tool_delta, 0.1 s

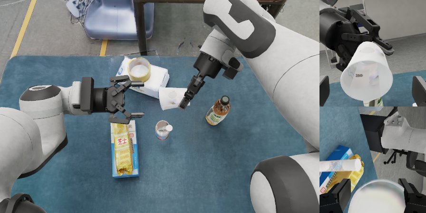R 76 599 260, -50 52 -70, -20 -85 -49, 50. L -52 583 268, 100 0 2, 3 17 -98, 85. Camera 883, 0 92 39, 100 0 0

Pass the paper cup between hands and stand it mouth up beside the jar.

R495521495492490488499 L500500500500500500501
